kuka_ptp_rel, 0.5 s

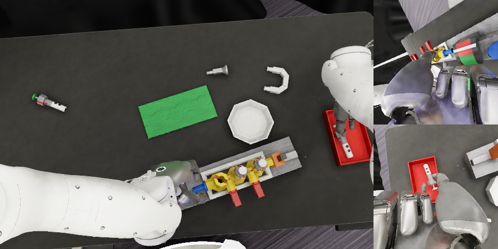R joints 101 -24 -78 51 -23 41 -31, 415 -428 61, -77 -8 -64, -44 79 43, 31, tips -50 -78 199, -46 -116 197, -28 -76 99, -8 -78 92, 10 -84 81. L joints 113 -14 -50 118 -18 -34 -31, 301 -27 114, -30 -42 -85, 89 21 -42, 35, tips -46 77 200, -43 121 200, -19 77 101, 2 79 94, 19 86 84. Camera 241 7 956, 25 -2 -97, -10 -100 0

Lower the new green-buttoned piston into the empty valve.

R: PTP_REL {A1 4.82, A2 2.62, A3 -7.06, A4 3.64, A5 4.29, A6 -0.37, A7 2.63}
R: GRIP(37.2)
R: SET_thumb({thumb_x -0.7, thumb_y 1.6, thumb_z 0.5})
R: SET_index({index_x -0.8, index_y -2.2, index_z 0.6})
L: GRIP(38.0)
